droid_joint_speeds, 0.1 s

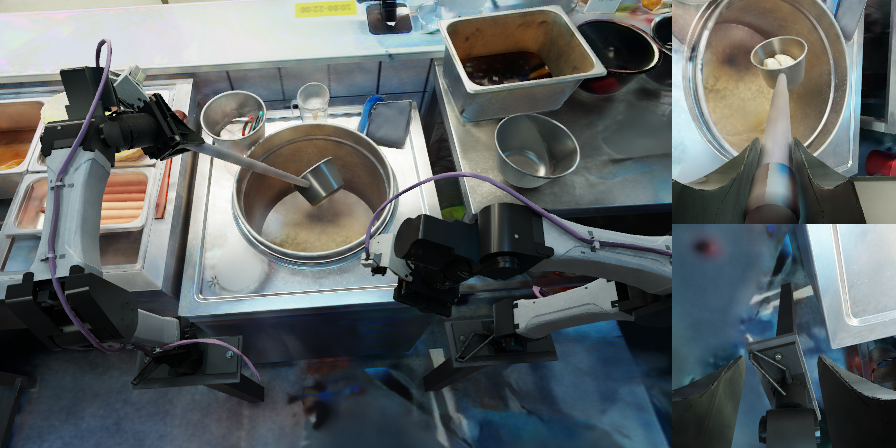R joints 78 67 73 -76 1 3, 43 -140 475, 8 35 -93, 96 -27 -1, 54. L joints 6 82 88 -50 30 -22, 360 279 554, 66 -44 -60, 0 -80 59, 24. Camera -171 20 1152, 48 -2 -88, -6 -100 -2

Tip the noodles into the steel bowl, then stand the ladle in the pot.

[0.00, 0.00, 0.00, 0.00, 0.00, 0.00, 0.36, 0.21, -0.28, -0.03, -0.06, 0.37, -0.23, 1.00]
